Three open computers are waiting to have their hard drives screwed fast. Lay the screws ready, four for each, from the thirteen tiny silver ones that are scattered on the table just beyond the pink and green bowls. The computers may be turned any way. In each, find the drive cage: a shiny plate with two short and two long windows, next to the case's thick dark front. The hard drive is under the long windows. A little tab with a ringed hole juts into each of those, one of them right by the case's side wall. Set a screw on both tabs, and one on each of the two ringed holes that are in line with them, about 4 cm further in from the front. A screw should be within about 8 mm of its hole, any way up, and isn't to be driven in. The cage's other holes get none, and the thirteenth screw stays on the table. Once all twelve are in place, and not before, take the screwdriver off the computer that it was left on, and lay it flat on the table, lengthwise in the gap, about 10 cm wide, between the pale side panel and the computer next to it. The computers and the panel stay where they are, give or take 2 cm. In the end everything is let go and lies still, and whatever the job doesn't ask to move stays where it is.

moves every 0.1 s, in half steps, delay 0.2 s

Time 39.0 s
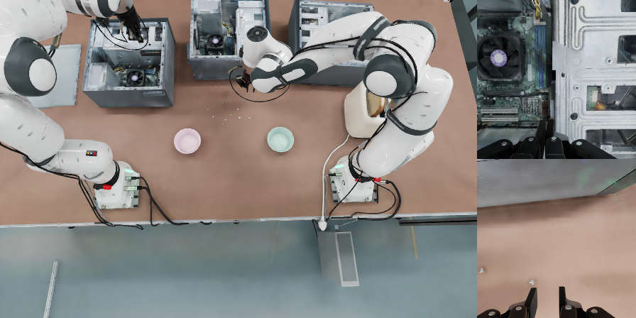C575 R513771402500600501600500496026e597636350 L395736444503600500497500600005e370625335

R466548499 L469550546500498506496
R474544508 L476550540500500506496
R477540511 L479550537502500507496
R479536512 L479548537502500507496
R479530512 L479544535504500508496
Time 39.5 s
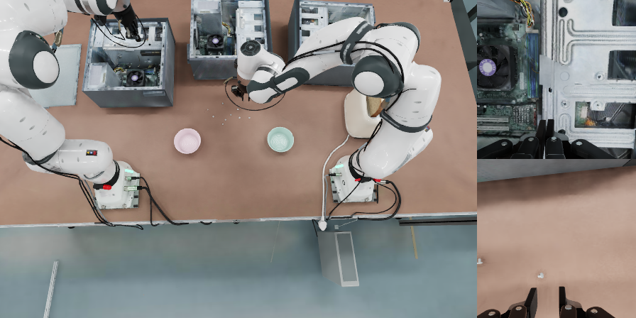C575 R510780398500600500600500496026e592640353 L392741447503600498496502600005e369627339

R481526512 L479542535504500506496
R481520512 L480538533504500506496
R483514513 L479534531504500506496
R483510511 L479532529502500507496
R485506512 L479530529502500507496
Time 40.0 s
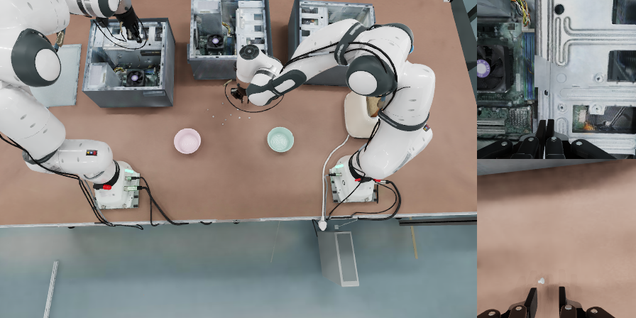C575 R509784398500600500600500496026e590643354 L392743448503600499496501600005e369628341

R485506512 L479528529502500507496
R485510512 L479532529502500507496
R485514512 L485534526
R488518511 L493530521
R489520509 L497524516
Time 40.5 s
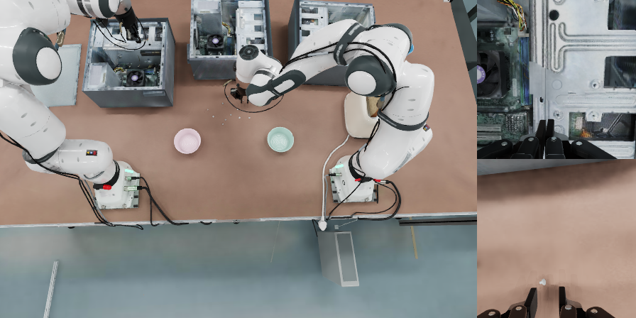C575 R508784398500600500600500496026e590643355 L389746450501600499497501600005e369629342

R490516509 L498514512
R490510509 L497508509
R490506509 L497506509
R491502507 L497504509
R491502507 L497504509
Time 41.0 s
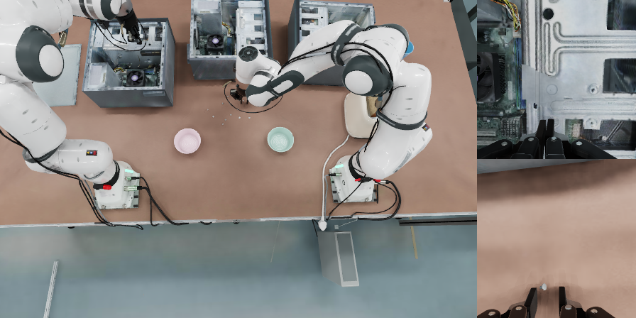C575 R508786398500600500600500495026e589645356 L389748450501600499497501600005e369630345

R492504506 L497504509
R494504504 L499506508
R497504501 L500506506
L502504505
hold
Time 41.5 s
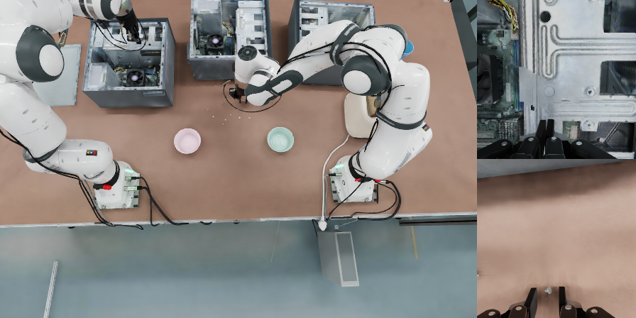C575 R507787399500600500600500495026e589645356 L389749451500600499497501600005e369630345

R503498499
R504496499
R504496499
R504496499
R503496499
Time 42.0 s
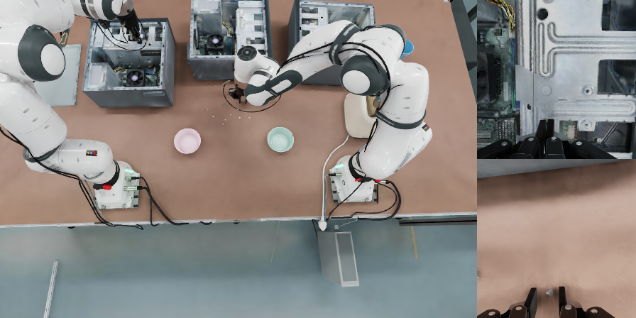C575 R507787399500600500600500495026e588646356 L389749452500600499496501600005e369631346

R503496499
R503496499
hold
hold
hold
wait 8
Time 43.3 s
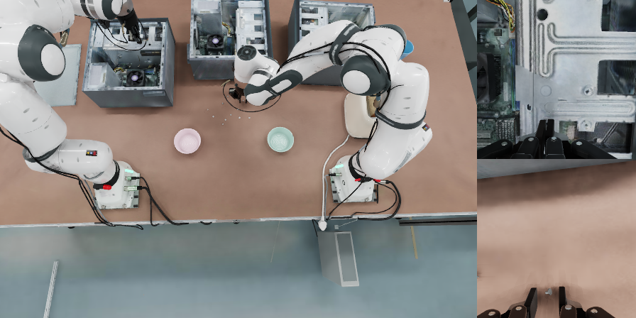C575 R507786399500600500600500495026e588646356 L389749452500600499496501600005e369631346

hold
hold
L499504496
L499508496
L499508496
L499508496
L499508496
L501506498
L501506498
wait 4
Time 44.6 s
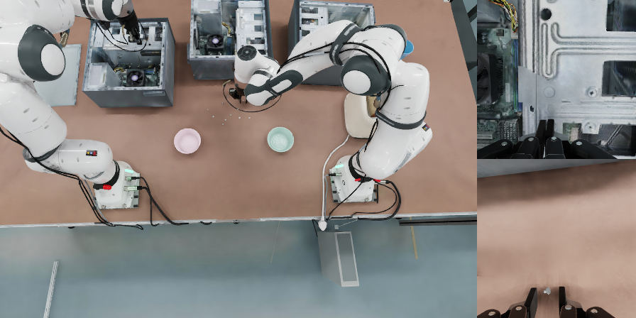C575 R507786399500600500600500495026e589645356 L389750451499600499496501600005e369631346

hold
hold
hold
hold
R498502499500500500474 L500500500501500498522
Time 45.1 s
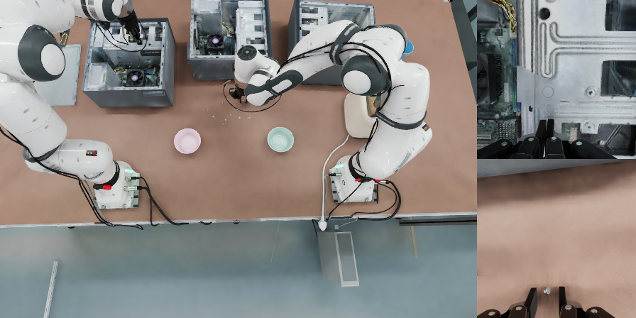C575 R507786399500600500600500495026e589645356 L389750451500600499496501600005e369631346

R498502499500500500474 L500500500501500498522
R498502499500500500475 L500500500500500500522
R498502499500502500490 L500500500500500500510
R498502499
R500502500
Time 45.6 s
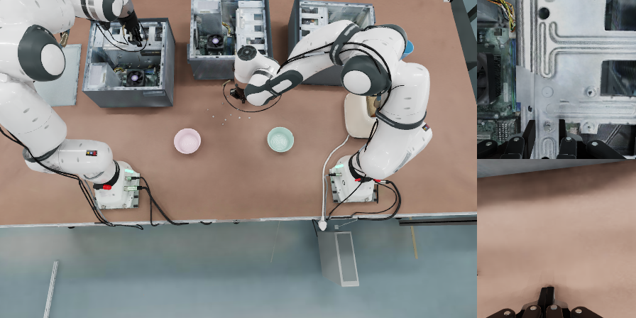C575 R507786399500600500600500495004e589645356 L389750451500600500496500600027e369631346

R502476505 L500478500
R506448508 L501458498
R518426521 L509444493
R532410530 L517434482
R543406536 L524430472498502499500
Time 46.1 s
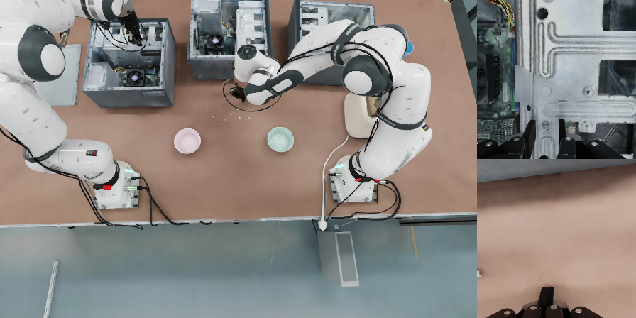C575 R507782401500600502600500495004e590643355 L389748452500600500496500600027e369630345

R536430523 L522444472
R539436522495498502496 L528460467
R537436521493496502496 L535476461499502497500
R542430525493496502496 L541488455
R533442520493498502496 L533490459
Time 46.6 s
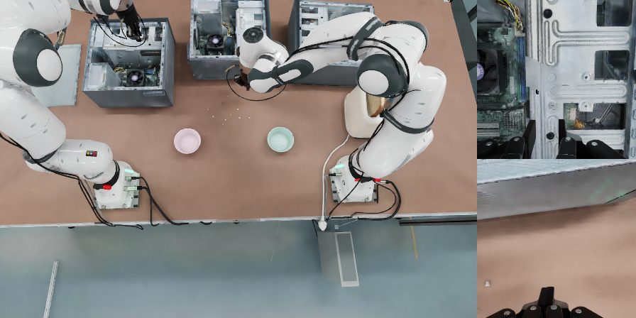C575 R513769408501600504600499494004e596637351 L393740450499600501498499600027e370628340

R533436522495498502496 L534490457499500497500
R535434523495498502496 L535488459
R537426528493498502496 L540488457499502497500
R531440519493498502496 L534488463
R529436525495496502496 L535488461
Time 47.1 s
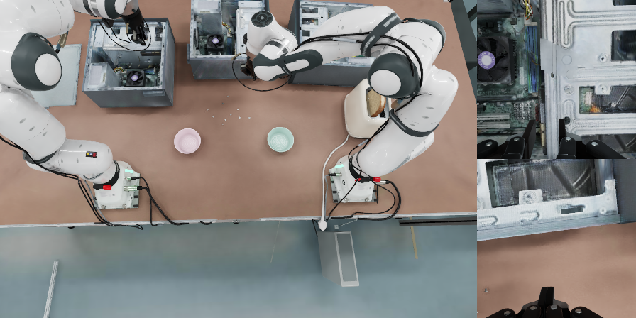C575 R520757415501600504600499493004e602633348 L399741445498600500501500600027e371627338

R528434529494496504496 L535488459
R533426535494496504496 L538488456501500496500
R524438529492498504496 L532488462
R531448540494498504496 L541488455501502496500
R536458548494496504496 L547488449
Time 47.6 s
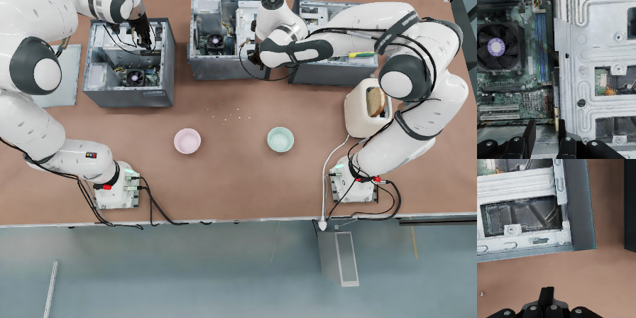C575 R528746421502600504600499494004e606629344 L404741440498600500503500600027e372626335

R545470560494496504496 L559490440501502496500
R553478567494498504496 L565490436499502496500
R554484571494498504496 L565490434499502496500
R552486571494498504496 L563490433499502496500
R550488570494496504496 L561490434501502496500
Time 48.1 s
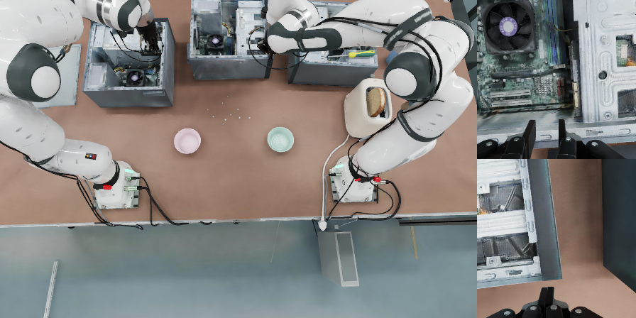C575 R538742432502600505600499493004e610628344 L414742432498600499506501600027e374625331

R547492571494496504496 L560490436501504496500
R544494574494496506496 L560490436
R543498576494498506496 L560492436501502496500
R542502580492498506496 L558500437501502496500
R541504582492496506496 L555510439499502496500
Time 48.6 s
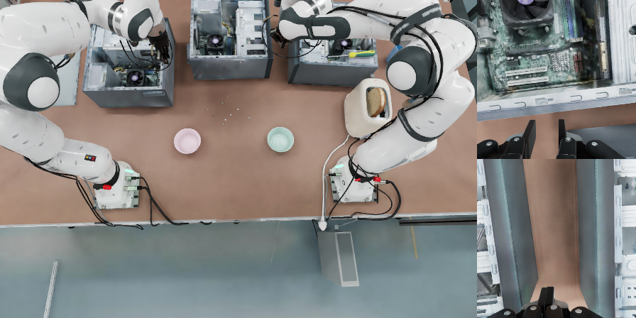C575 R551739444502600507600498494004e613629347 L426743422498600500510500599027e376624328

R541504584494496506496 L552520442499502496500
R541504584494496506496 L549528445
R543504585494496506496 L547534449499502496500
R545504583494496506496 L549538451
R545504585494496506496 L550542454499502497500
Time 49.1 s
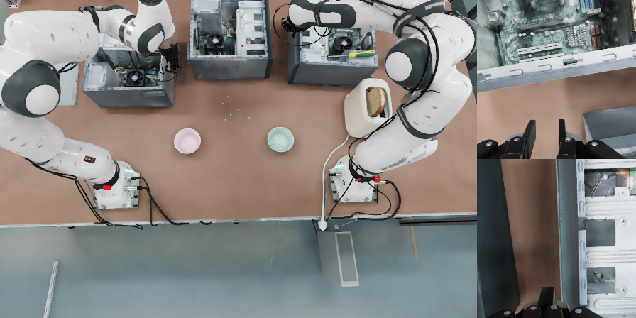C575 R563739457503600507600498494004e615631352 L435748413499600500514500599027e378623326

R545504585494498506496 L553546457
R544504587495498507496 L554550459499502497500
R544504587495496507496 L554554461
R544506587495496507496 L553556463500504500500
R546506588495496507496 L553556463
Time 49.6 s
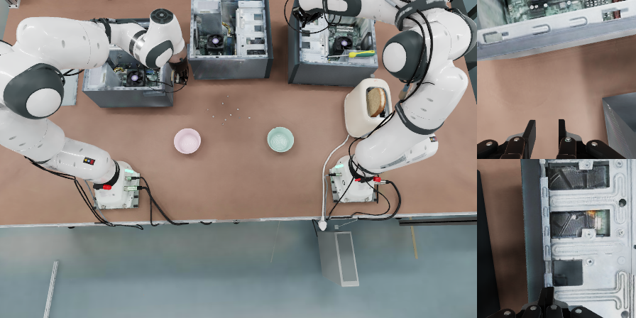C575 R573738468503600507600498493004e616634358 L443755405500600500515500599027e380624327

R546506588495496507496 L553554463498504499500
R546506588495496509496 L552554465
R548506588495496509496 L552554465498504499500
R548506588495496509496 L552554465
R547508590495496507496 L553554463500504500500
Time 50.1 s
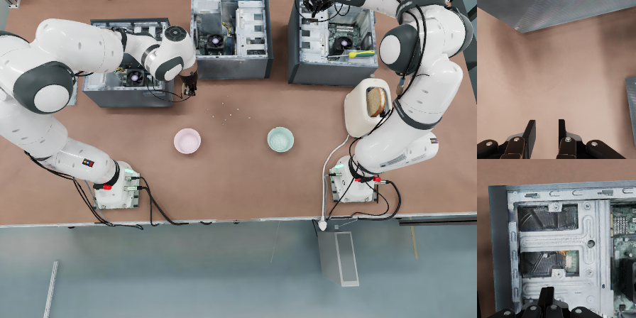C575 R586737483503600508600498493004e619640366 L452765397500600500519500598027e384627332

R547508590495496507496 L553554463
R544520587497496508496 L550556466500504500500
R538528581497496509496 L545554473
R526530566497496509496 L535546485
R511540548497496509496 L525542496
